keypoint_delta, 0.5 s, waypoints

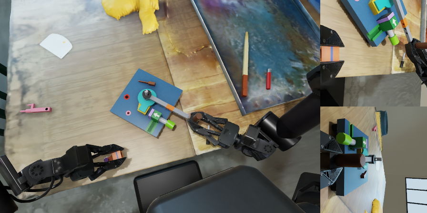R 118 630 161, -86 18 48, 49 -1 87, 26. L -136 622 32, 67 71 22, 33 -1 -95, 26. Camera 709, 0 95 32, 100 0 0

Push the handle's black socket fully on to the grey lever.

R564432572567499598554500542 L503502503500490535515490485
